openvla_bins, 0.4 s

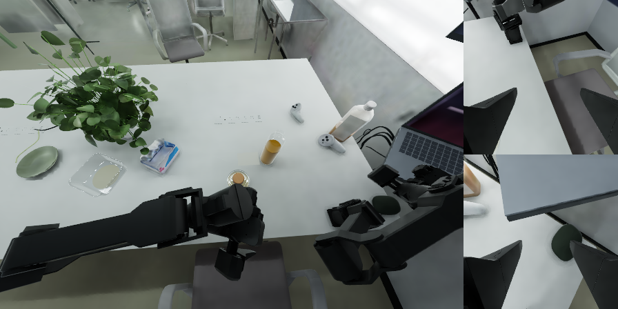R 565 118 468, 50 6 86, 63 66 -41, 64. L 63 207 361, 69 50 52, -28 85 -45, 86. Camera 603, 0 -47 -88

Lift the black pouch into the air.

145 148 143 137 146 147 192 128 128 128 128 128 128 255
